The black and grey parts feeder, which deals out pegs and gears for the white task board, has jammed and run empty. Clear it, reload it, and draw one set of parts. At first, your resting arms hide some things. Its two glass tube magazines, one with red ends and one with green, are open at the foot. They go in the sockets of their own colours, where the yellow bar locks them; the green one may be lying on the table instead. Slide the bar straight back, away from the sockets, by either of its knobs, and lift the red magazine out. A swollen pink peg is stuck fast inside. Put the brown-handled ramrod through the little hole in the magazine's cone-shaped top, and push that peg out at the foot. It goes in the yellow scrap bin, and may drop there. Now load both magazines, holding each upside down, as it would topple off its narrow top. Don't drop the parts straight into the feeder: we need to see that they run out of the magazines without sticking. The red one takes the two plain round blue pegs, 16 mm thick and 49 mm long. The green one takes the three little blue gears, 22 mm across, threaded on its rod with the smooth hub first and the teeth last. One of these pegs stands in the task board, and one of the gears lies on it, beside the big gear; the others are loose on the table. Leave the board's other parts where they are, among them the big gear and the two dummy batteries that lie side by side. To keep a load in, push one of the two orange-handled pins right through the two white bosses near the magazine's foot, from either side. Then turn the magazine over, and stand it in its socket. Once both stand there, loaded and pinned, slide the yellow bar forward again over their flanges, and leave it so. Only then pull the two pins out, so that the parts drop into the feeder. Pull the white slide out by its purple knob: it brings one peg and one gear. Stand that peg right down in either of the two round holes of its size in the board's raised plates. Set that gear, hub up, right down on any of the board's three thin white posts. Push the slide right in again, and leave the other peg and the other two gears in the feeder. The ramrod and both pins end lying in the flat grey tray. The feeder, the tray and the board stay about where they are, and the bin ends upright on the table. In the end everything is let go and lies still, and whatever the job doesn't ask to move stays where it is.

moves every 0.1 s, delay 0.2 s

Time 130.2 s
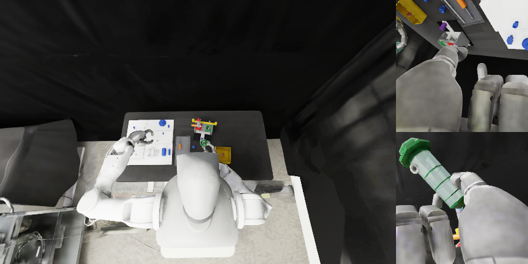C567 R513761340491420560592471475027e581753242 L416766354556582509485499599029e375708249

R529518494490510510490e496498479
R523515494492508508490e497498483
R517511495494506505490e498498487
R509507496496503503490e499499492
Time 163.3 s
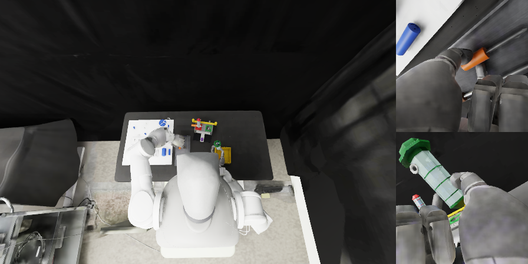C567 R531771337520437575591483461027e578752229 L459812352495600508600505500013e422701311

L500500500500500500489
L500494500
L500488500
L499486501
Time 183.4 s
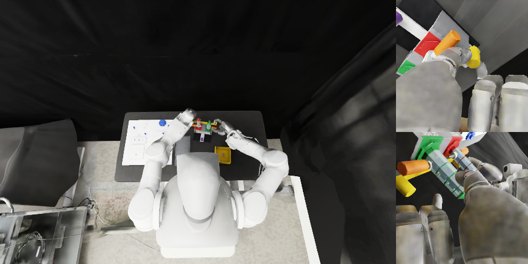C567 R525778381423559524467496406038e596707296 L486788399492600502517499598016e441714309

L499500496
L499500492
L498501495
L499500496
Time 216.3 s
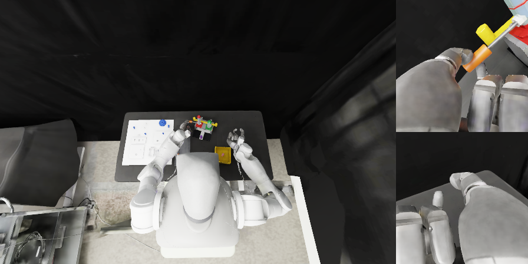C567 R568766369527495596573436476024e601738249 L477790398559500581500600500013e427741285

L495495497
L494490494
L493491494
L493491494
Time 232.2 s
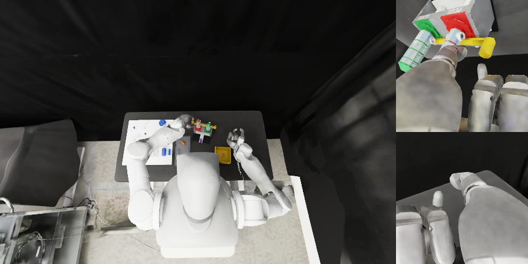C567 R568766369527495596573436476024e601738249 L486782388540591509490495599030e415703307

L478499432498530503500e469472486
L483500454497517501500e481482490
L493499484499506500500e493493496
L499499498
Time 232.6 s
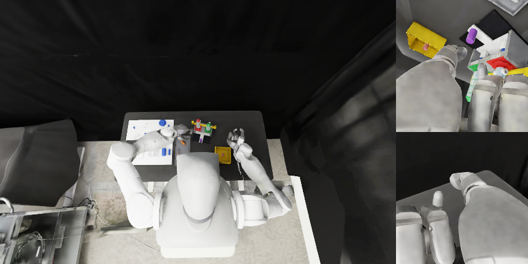C567 R568766369527495596573436476024e601738249 L479781361535593491537495593030e402691303

hold
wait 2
L505504501500501503500e506501504
L517515503502504510500e522503514
L532524506505507518500e541506523
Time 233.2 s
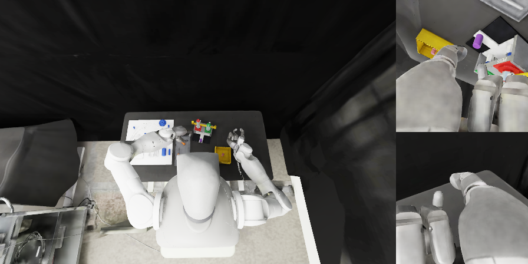C567 R568766369527495596573436476024e601738249 L478781359534593489540496591030e402690303

L543526507507510522500e554508525
L547522508510510521500e558508522
L543514506511508518500e552507515
L530506503508506511500e534504507
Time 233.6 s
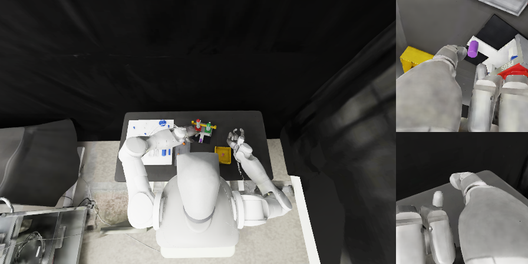C567 R568766369527495596573436476024e601738249 L491790362507600496550500586030e417692311

L512502501503502504500e513502502
L502501500
hold
hold
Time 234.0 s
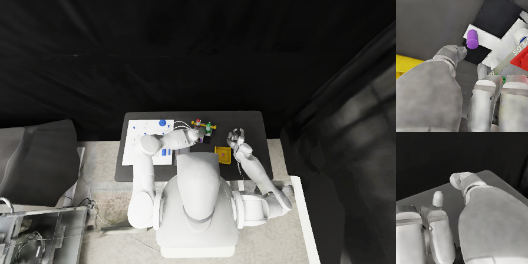C567 R568766369527495596573436476024e601738249 L501793364493600505556499583030e430694314

hold
L500506500
L500512500
L500512499
L500512499
L501514499
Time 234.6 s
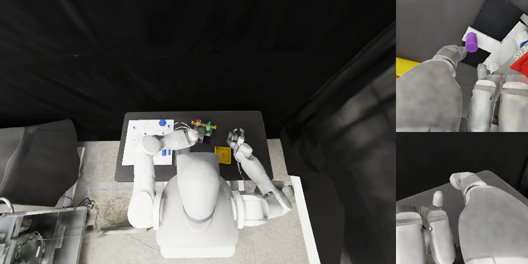C567 R568766369527495596573436476024e601738249 L500796364493600505555499583030e431696314

L501513499
L500512499
L500513499
L501514499
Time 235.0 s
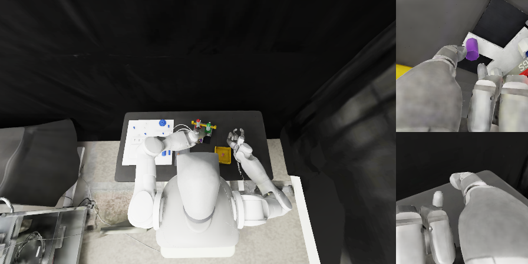C567 R568766369527495596573436476024e601738249 L500801364493600505555499583030e433700314

L501509499
L501505499
L500504499
L500503499
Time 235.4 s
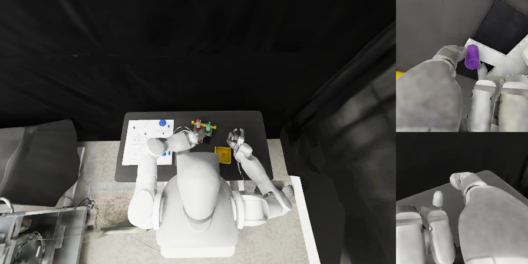C567 R568766369527495596573436476024e601738249 L501805364493600505555499583030e435703313

Le497504498
L500501500500501499468e497504499
L499501499500500500468
L500500499500500500483
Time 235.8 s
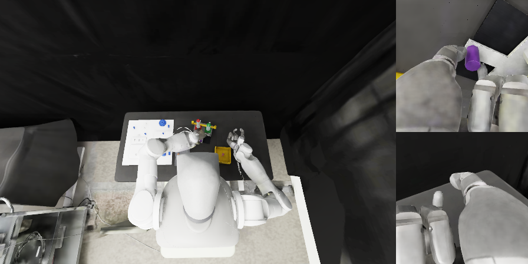C567 R568766369527495596573436476024e601738249 L501806364494600505556499583025e435704313

L500500500500500500483
L500500500500500500483
L499500495
L498500491
L498500490
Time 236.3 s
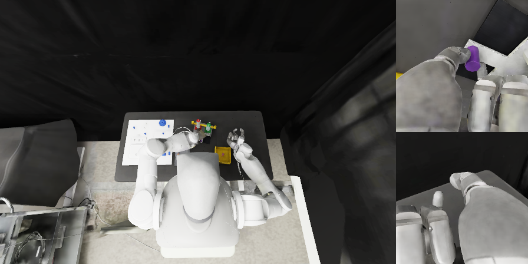C567 R568766369527495596573436476024e601738249 L501806363494600505556499583019e434704312

L498500490
L498500490
L497500490
L497500490
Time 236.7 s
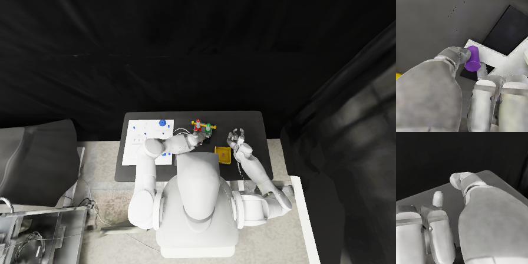C567 R568766369527495596573436476024e601738249 L500806359494600505556499583019e432703312

L498500490
L498500490
L497500490
L497500490
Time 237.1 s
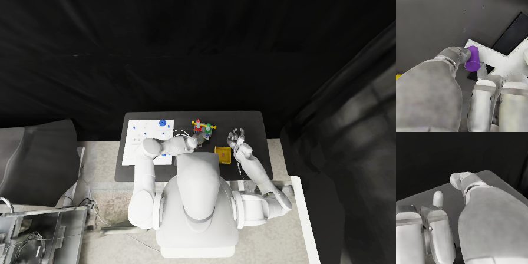C567 R568766369527495596573436476024e601738249 L499806355494600505556499583019e429702312

L498500491
L499500495
L499500495
L498500493
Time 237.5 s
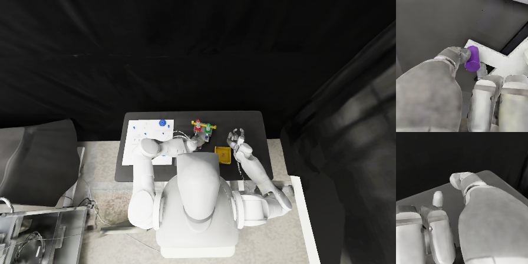C567 R568766369527495596573436476024e601738249 L498806351494600505556499583019e427702312

L498500493
L499500497
hold
L500500500500500500518
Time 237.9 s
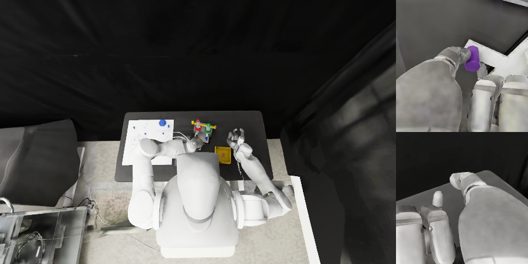C567 R568766369527495596573436476024e601738249 L497806348494600505556499583019e426701312

L500500499500500500518
L500500499500500500516
hold
hold
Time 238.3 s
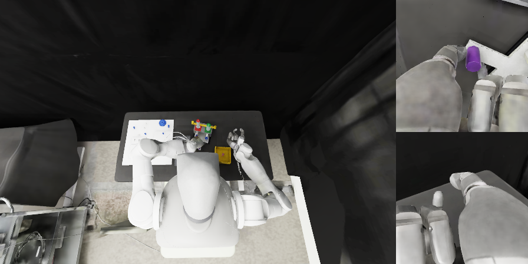C567 R568766369527495596573436476024e601738249 L497806348494600505556499583031e426701312

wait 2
L500494500
L500488500
L500485501
L500486501
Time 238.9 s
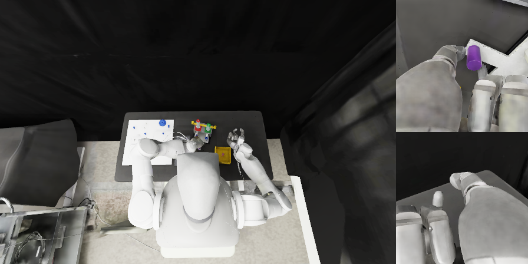C567 R568766369527495596573436476024e601738249 L497805348494600505556499583032e425700312

L500492501
L500497501
hold
Le497504498
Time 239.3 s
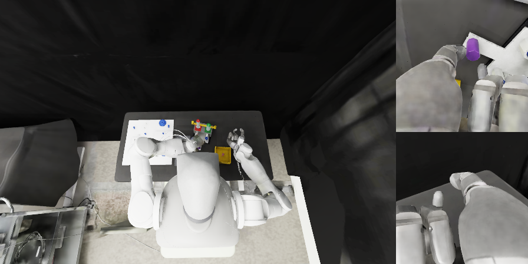C567 R568766369527495596573436476024e601738249 L497800348494600505556499583032e424697312

Le497504498
hold
hold
hold
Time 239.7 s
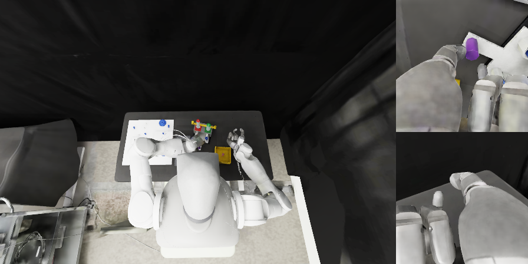C567 R568766369527495596573436476024e601738249 L497800348494600505555499583032e423698312

hold
hold
hold
hold
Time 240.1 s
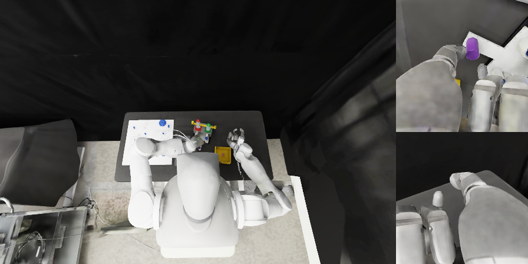C567 R568766369527495596573436476024e601738249 L497800348494600505556499583032e423698312

L498497506503506502500e504492503
L492489518509517507500e511476507
L490486521510519508500e512472507
L495492512505510504500e506485503
L499498502
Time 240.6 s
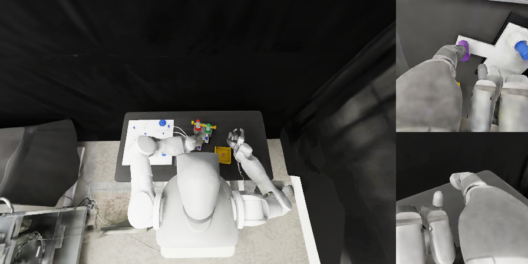C567 R568766369527495596573436476024e601738249 L495798353489598514568497573032e425693313

hold
hold
hold
L500500506503503501500e502500501
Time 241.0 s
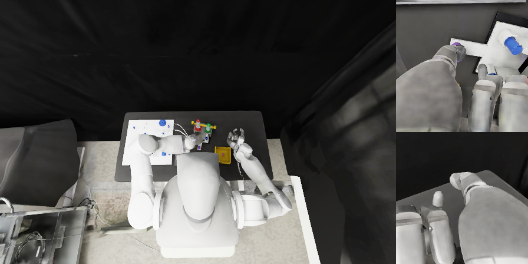C567 R568766369527495596573436476024e601738249 L494797354488598517572497570032e427690314

L500500517508511503500e507499502
L500500527513521505500e513498503
L499499531516528508500e516497503
L498499529515529511500e517498503
L497499523512526511500e515498502
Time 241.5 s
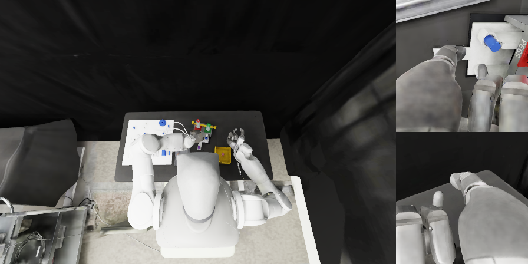C567 R568766369527495596573436476024e601738249 L493797363488593535586492551032e430690315

L497499514507517508500e510498501
L499499505503506503500e504499500
hold
hold
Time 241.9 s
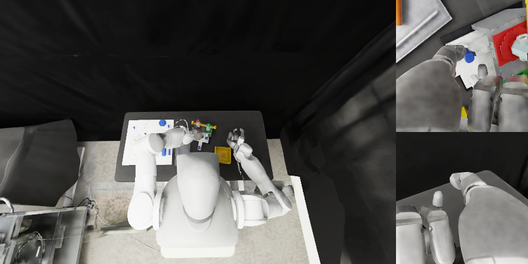C567 R568766369527495596573436476024e601738249 L492796371490585551598499521032e435689315

hold
hold
L500506500500500500493
L500512500500500500493
L501515499
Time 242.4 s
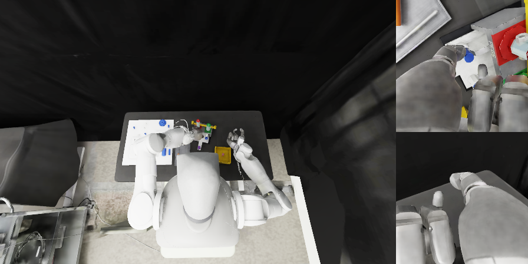C567 R568766369527495596573436476024e601738249 L492796372490585552598499521032e436689315

L501511499
L501507499
L500503499
hold
